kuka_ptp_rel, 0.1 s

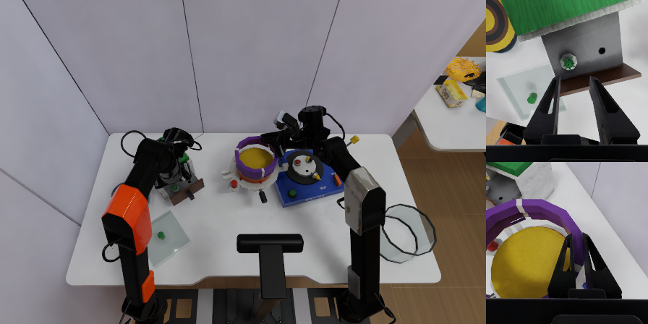R joints 21 122 -117 25 38 -24, 463 -36 220, 37 83 -42, 91 -41 0, 11. L joints -20 109 -119 83 11 -39, 330 244 169, 24 9 -97, 36 -93 0, 33. Camera -81 49 943, 53 -2 -85, -1 -100 2

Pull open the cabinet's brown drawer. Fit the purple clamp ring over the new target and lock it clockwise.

R: GRIP(0.0)
L: PTP_REL {A1 -0.04, A2 -0.43, A3 1.92, A4 -1.36, A5 0.02, A6 0.00}
L: GRIP(33.1)
